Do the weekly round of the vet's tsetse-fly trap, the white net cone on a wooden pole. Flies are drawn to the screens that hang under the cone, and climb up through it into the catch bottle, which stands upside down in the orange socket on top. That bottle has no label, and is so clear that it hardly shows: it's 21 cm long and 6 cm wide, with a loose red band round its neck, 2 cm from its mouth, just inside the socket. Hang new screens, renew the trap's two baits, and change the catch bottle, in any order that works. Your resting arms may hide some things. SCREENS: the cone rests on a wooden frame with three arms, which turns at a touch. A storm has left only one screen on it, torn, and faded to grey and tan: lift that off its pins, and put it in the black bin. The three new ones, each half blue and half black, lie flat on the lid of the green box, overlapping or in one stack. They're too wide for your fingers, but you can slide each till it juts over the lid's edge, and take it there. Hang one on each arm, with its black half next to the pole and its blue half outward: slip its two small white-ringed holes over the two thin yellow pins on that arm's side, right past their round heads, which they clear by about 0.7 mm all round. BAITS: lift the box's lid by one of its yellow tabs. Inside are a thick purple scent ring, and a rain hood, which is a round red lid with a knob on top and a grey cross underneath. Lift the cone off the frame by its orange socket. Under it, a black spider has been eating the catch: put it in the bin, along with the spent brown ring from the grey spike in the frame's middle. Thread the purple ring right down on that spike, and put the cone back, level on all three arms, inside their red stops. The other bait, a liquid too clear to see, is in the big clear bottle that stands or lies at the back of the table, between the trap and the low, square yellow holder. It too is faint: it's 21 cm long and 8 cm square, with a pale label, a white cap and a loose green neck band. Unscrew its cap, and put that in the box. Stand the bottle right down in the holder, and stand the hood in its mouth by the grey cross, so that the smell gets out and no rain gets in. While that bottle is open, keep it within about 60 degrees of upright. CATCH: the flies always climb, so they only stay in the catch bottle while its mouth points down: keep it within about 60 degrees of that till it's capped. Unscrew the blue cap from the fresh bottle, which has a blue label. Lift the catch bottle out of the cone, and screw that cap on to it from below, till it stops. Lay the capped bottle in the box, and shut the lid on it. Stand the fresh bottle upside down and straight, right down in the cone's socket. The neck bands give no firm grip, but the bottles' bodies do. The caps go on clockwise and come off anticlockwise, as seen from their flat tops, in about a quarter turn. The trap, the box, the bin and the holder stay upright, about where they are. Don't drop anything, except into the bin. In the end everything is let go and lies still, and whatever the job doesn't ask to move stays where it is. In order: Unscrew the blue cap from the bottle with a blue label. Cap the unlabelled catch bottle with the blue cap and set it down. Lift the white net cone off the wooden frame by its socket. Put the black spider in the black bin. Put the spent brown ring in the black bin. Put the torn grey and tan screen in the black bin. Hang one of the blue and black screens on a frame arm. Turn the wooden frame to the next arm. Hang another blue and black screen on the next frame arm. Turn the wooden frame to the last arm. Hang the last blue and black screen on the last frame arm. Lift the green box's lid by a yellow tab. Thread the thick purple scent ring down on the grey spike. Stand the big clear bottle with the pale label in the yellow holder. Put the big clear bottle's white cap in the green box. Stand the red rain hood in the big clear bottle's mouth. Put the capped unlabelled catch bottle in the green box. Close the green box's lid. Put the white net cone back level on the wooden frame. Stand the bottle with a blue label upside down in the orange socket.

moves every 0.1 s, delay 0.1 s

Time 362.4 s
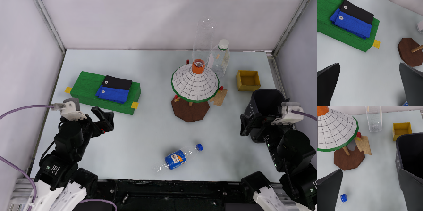C559 R575666343494514599599512504092 L450683353511531595593464501091

L561507497475535523500
L561512492476535524500
L561514489477535524500
L563521483477536525500
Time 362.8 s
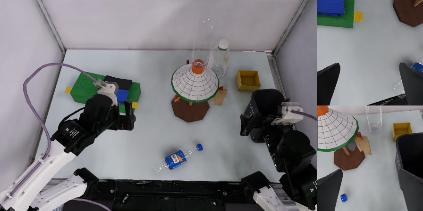C559 R575666343494514599599512504092 L471688353528562573596485476091

L562524479477536525500
L560529473478536525495
L559530469479535524495
L555535463480535524500
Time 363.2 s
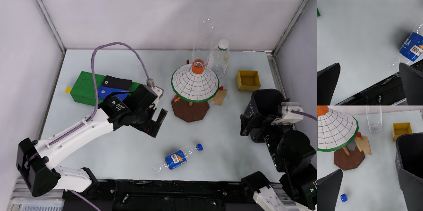C559 R575666343494514599599512504092 L492700347528586542583500445088

L551539459480534525500
L544542456481531524500
L540542454482529523500
L528534461486523518500
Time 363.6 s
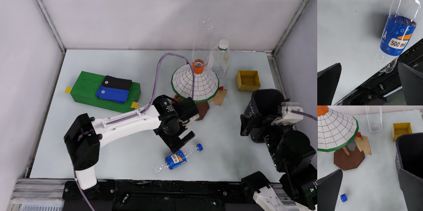C559 R575666343494514599599512504092 L510717335513598516560505420087

L520525468490518513500
L507508480494511507500
L502495490497506503500
L499489497498503501500
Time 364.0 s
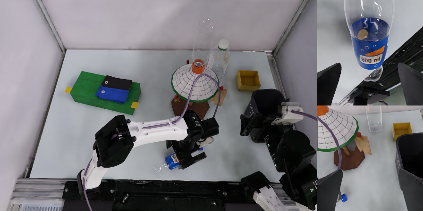C559 R575666343494514599599512504092 L517728325500600505544504410087

L499489498
L499491498
L498492498
L499493498
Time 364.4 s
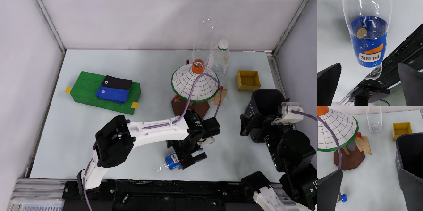C559 R575666343494514599599512504092 L517726324500600505543504410087

L498496499
L499498499
hold
hold
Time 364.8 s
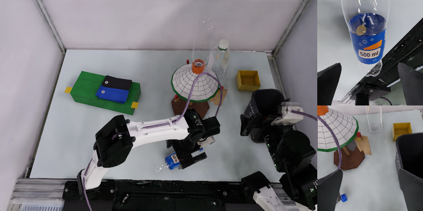C559 R575666343494514599599512504092 L517725324500600503541503409087

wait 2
L505513504501497497500
L509527507501495496500
L507538507501495497500
L503546505500495499500
L498546502500496501500
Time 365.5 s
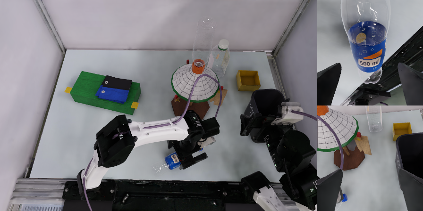C559 R575666343494514599599512504092 L518730325502600504542503409087

L495542500499496502500
L497529500500496501500
L498519501500497500500
L499512501500497499500
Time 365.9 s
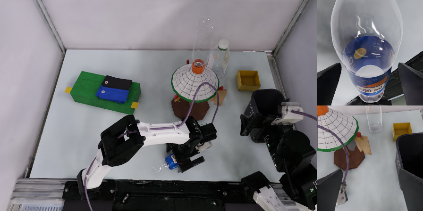C559 R575666343494514599599512504092 L517740325500600503543503410087

L498509501500497500500
L496509500500497501500
L495508500500497501500
L495507500500497501460
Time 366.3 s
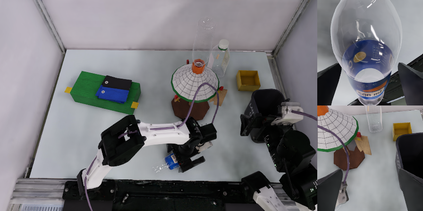C559 R575666343494514599599512504092 L518741325501600503544503410087

L497505501500498501460
L500502501500499500460
L501501501500500500460
L501501501500500500460
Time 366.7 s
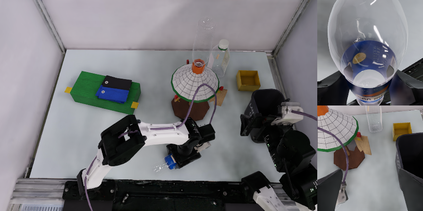C559 R575666343494514599599512504092 L517742325500600503545503411049

L501501501500500500460
L501501501500500500460
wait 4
L498489499500500501490
L495477498499500502490
L498469499500500501490
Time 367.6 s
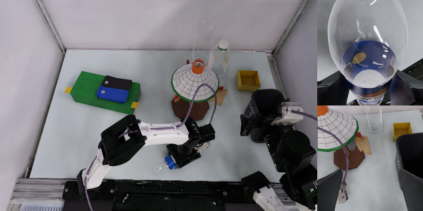C559 R575666343494514599599512504092 L517742325500600503545503411049

L501463501501500499490
R479502504498489504494 L501468500
R458504508497479509494 L498475499
R438514512491469513484 L487472505501508496490
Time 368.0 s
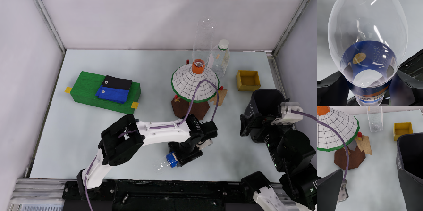C559 R573666343491515598599513507088 L518738325499600503546503411049

R426520515487463516488 L478466512502516492490
R422523510483461519480 L458459521505525488490
R422521503483459521488 L444455526508531485490
R427516492483459523481 L438463526512537484490
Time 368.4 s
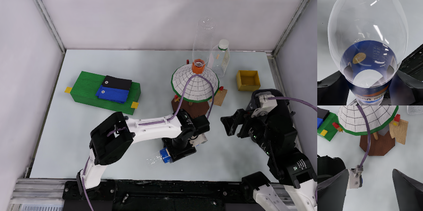C559 R555677347459530586590527533067 L508732329503600503537502407049

R433510484483460525488 L439473526515542485490
R444508480482464525492 L460479525516543486490
R452508478481466524500 L481480527516543487490
R466506480483474520500 L517467531515538485490
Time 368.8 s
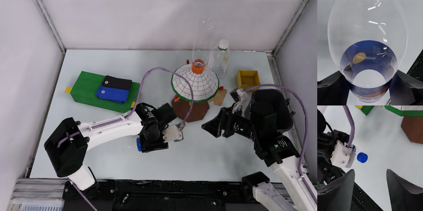C559 R538686345427537558567554551052 L487725337517598511508510401049

R475503483486479517500 L538457532514532483490
R485495488493486512500 L544454527512525484490
R491490492499491509500 L544453524510518484490
R494487496502495506500 L527469512506512490490
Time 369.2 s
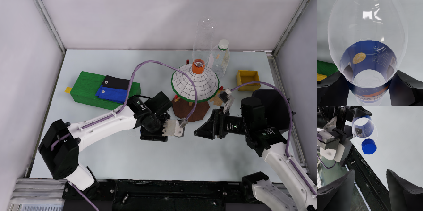C559 R531692341414536537551571549052 L494716347533593516485522404049

R496489498503497505500 L515482504503508494490
R497491499502498503500 L508489499502506496490
R498492499502498503500 L506489498502505496490
R498493499502498502500 L506489499502504496490
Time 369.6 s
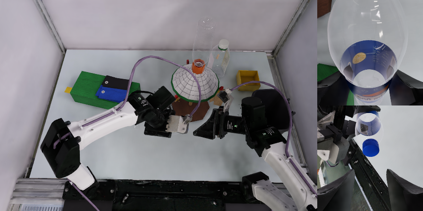C559 R531690340413533535548572550052 L498712349538591516480525405049

R499495500 L506489499502504496490
R500496500 L505490499502503497490
R500497501 L505490499502502497490
R500498501 L504490500502501497490
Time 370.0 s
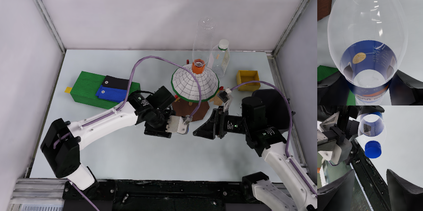C559 R530689340411532534546572552052 L498712349539591515478525406049

L502492500
L501494500
L501497500
hold
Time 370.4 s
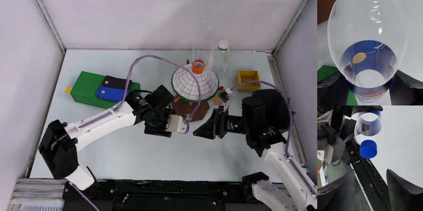C559 R530689340411531534546572552052 L499710349541590517478527406049

hold
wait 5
R489498506502503500500
R478498512504506500500
R473500513504506500500
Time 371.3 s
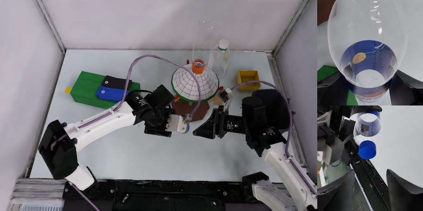C559 R529689340412531535546572552052 L499710349542589517478528406049

R474505514502505500500
R480512514500505499500
R483516510498503498500
R488514506498502499500
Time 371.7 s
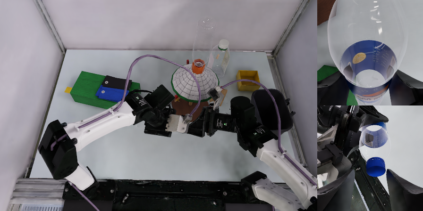C559 R521689343412531537547570553052 L499709349542589517478528406049

R493509503
R496504502
R496503501
R496504501
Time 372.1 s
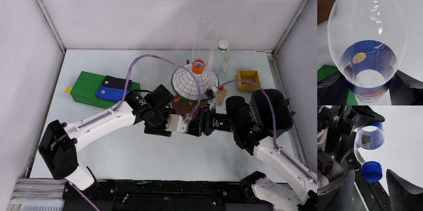C559 R520691344413533537549571551052 L499709350542589517479528406049

R496503501
R497503500
R498502499
R498501499
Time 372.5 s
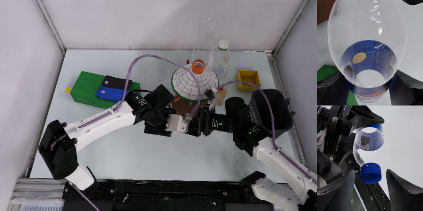C559 R519692344413532538549571551052 L499709350542589517479528406049

hold
hold
hold
hold
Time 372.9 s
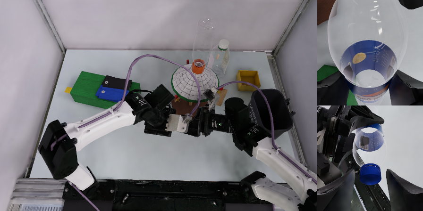C559 R519692344413532538549571551052 L499709350542589517479528406049

hold
R500500499500499500460
R500500499500499500460
R501501499500500499460
R501501498499500499471
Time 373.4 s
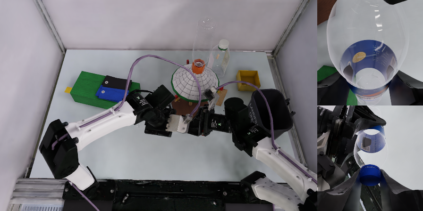C559 R519692344413531538548571552029 L499710350541590516478527406049

R501501498499500499471
R501501499499500500471
R501501499
R501501498
R501501498
R501501498
R501501499
R501501499
R501501499
R501501499
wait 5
R502503501512495494490
R504505502525491488490
R504504502537487483490
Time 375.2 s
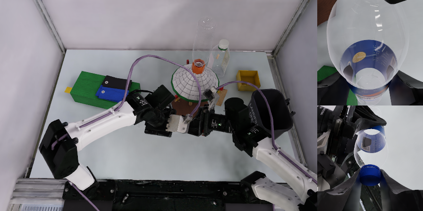C559 R519691344413531538548568555029 L499710350541589517478527406049

R503503502543485481490
R502503503546484479490 L498500499
R501502504547484479490
R501502504547485479490
